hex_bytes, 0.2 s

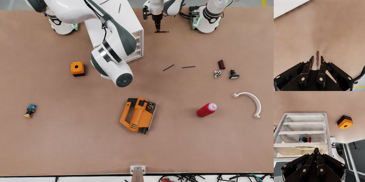R -167 751 519, -32 54 78, -92 1 -39, 1. L 145 973 834, 14 99 2, -5 -1 100, 30. Camera 1010, -1 94 34, 100 1 0

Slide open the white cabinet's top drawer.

7F580189C7FF7DD80AFFF82F7586CA76C8D3715A8D
